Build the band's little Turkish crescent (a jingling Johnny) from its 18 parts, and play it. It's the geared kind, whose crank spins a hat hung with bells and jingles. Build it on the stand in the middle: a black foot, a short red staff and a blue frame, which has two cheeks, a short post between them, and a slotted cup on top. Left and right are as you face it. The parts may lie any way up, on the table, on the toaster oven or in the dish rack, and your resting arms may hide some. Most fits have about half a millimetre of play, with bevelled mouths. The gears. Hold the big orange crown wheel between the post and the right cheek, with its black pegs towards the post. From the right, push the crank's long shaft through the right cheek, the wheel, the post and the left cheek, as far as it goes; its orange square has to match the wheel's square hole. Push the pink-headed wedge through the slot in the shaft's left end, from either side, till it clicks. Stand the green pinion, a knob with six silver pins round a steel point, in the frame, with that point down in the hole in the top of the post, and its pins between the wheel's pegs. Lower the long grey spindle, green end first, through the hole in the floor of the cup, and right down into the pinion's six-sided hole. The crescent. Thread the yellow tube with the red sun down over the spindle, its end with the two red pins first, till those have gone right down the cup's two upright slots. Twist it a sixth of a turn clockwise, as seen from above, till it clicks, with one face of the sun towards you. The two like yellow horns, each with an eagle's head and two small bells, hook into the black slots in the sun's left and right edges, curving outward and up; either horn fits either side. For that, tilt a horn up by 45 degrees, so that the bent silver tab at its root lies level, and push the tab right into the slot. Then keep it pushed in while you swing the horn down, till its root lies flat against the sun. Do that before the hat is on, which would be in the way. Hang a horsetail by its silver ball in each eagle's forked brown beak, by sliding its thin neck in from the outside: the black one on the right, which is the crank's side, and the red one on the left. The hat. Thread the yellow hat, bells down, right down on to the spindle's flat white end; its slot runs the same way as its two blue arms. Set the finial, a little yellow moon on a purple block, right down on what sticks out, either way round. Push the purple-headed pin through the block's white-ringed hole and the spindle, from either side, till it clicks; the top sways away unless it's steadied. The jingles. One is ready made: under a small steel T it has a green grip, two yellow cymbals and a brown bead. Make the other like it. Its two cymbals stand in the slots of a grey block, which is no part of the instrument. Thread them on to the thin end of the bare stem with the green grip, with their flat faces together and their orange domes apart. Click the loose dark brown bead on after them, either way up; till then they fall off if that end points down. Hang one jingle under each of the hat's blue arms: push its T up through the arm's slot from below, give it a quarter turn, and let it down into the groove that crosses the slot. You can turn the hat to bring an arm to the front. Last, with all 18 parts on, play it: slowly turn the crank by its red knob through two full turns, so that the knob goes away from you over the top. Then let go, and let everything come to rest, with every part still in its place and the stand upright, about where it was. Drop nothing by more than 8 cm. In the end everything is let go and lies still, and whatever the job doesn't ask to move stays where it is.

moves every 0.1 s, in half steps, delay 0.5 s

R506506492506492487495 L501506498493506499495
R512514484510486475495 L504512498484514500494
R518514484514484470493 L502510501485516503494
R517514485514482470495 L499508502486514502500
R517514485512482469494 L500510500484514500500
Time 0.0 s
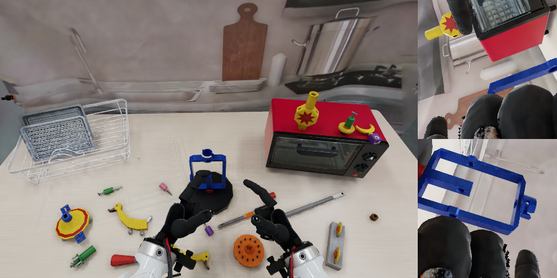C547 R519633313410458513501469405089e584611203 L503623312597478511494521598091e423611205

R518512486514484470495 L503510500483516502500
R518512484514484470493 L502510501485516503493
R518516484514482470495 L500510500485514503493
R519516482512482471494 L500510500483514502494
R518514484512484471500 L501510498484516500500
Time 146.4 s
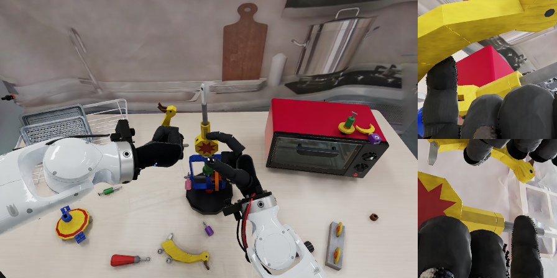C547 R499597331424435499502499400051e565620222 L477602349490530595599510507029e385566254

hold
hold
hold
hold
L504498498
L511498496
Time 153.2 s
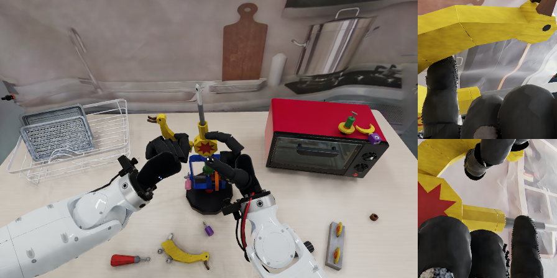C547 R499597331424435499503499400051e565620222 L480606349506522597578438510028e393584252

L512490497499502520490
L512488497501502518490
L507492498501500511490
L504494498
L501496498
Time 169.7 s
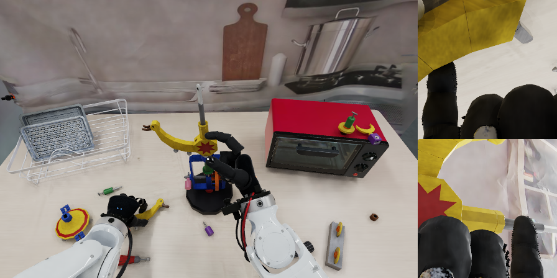C547 R499597331424435499503499400051e565620222 L446671329528595512475495597023e395595229

hold
hold
L502500501500500500517
L502500501500500500517
L500500500500500500513
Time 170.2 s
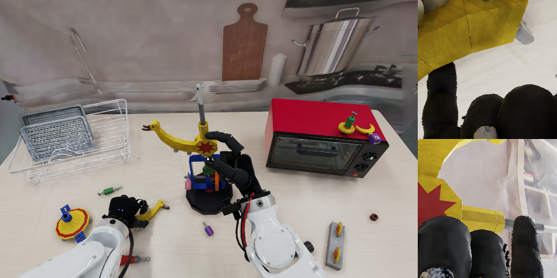C547 R499597331424435499503499400051e565620222 L446672329528595512475495597023e396596229

hold
hold
hold
hold
hold
hold
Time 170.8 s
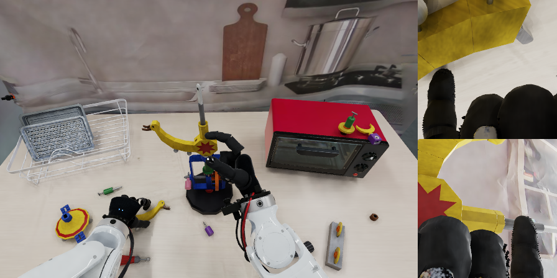C547 R499597331424435499503499400051e565620222 L446672329528595512475495597035e395595229

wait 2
R487516490503498487500 L496474499
R475532480504498472500 L492450497
R472538478505496468500 L488438499
R469538478505496471500 L488440496
R468538482504496470500 L487460497
R467538484504496470500 L487480500
R468538485505496468500 L487492497
R466538488506496469500 L486494499501502498500
R466538491506496469500 L487494500
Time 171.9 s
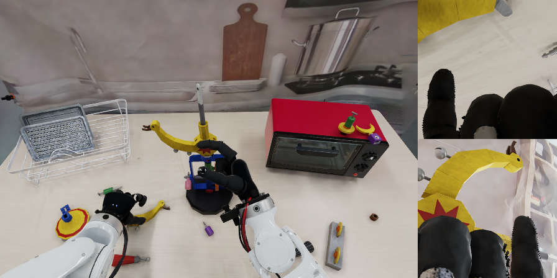C547 R494603328414450495504502400051e568620222 L444663328528595512475496597035e391591228

R466540491505496468500 L484496500
R468540492505496468500 L486496499
R466536491506496469500 L486496499498502499500
R466536491505496471500 L487496500
R466538491504494470500 L486494502
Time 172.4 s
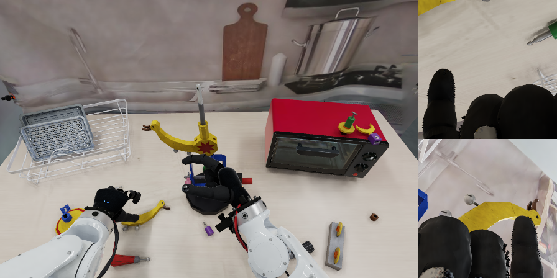C547 R485615324403480491508505400051e570619223 L441659328529595512476495597035e388586227

R467538490505494468496 L486496499
R470538489506496469500 L486496499
R469536488506496469500 L486496499
R469538488505496468500 L487494500500502500500
R469536488504494470500 L487494500
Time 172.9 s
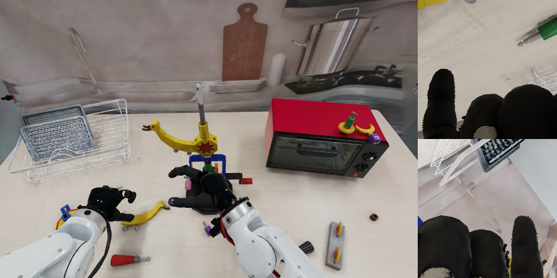C547 R477624323401506488513506401051e571619226 L438658327530595511477496597035e386584226

R466534488505494471500 L486494499
R467536490506496469500 L487496497498502499500
R467538490505496468500 L488496499
R469538491504494470500 L484496500
R469536491505494471500 L486498499
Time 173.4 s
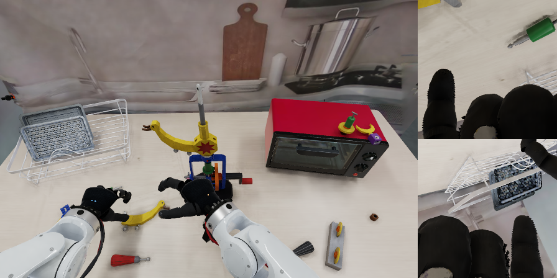C547 R470635320407535485518506402049e571619230 L435657327530595511477496597035e385581226

R471538492506494469500 L484498498
R469536491505494468500 L486496499
R481520495504498482500 L490498500
R482516494503498487500 L492498501500502500500
R484526495503498480500 L490498500
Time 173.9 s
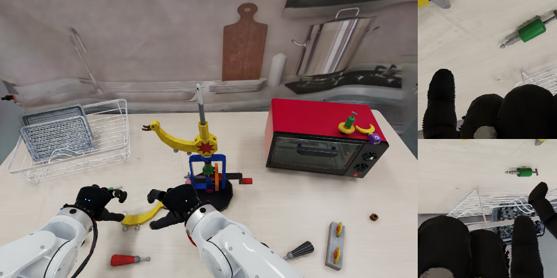C547 R462646318423563485523505403049e567619236 L431656327531595510478497598035e383578225

R479522494502496481500 L487496500
R488512496500496490500 L493498499
R493512499502498491500 L494500501
R491512498503498490500 L497500500
R489512494503498490500 L494498501
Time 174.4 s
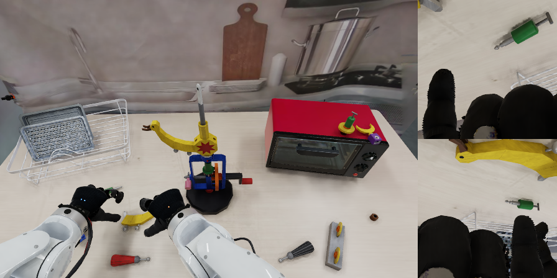C547 R457653317438577485527503404049e562619241 L429655326531595509479497598035e382576225

R491512495502498491500 L494498501
R492512497500498490500 L494498501
R491510498500500490500 L496498499498500499500
R493506499502500494500 L494498501
R496504499 L496500502
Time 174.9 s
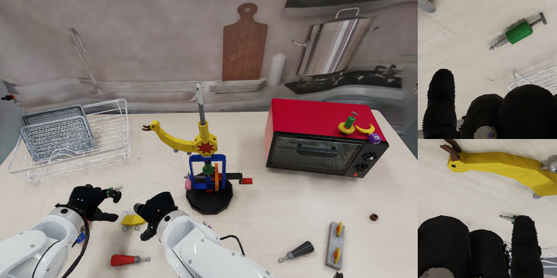C547 R455657316446583486529502404049e558618244 L428655326531595509479497598035e382575225

hold
hold
hold
hold
hold
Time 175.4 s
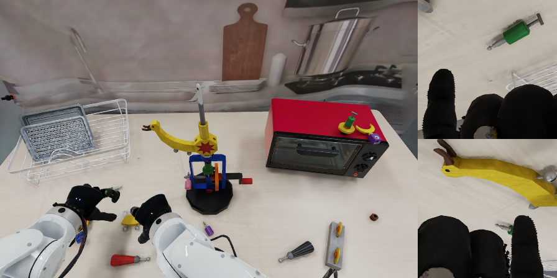C547 R453659315451586486529500404049e556618246 L427654326531595509479498598035e381575225

hold
R492510527500502500500
R482522552500506500500
R485522554498508499500
R489528543498508499500
R490530535500506500500
R490528528
R495526516
R495524506
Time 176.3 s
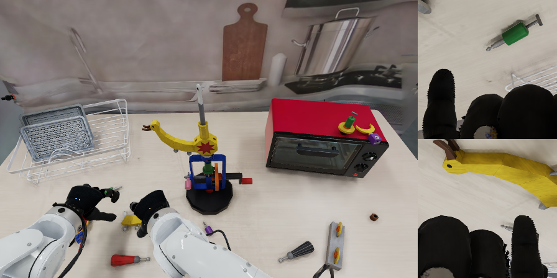C547 R450661321451586487527501404049e551617248 L427655326531595509479498598035e382575225

R497522500
R497516500
R499510502
R499510502
R499510502
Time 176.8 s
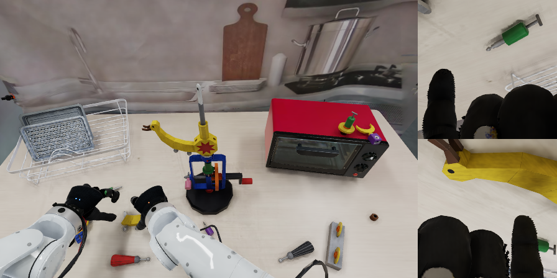C547 R447668328451586489524501403049e544615252 L427655326531595509479498598035e382575225

R497514500
R499510502
R500506500497502500483
R502504501498502499483
R502502501500502500464
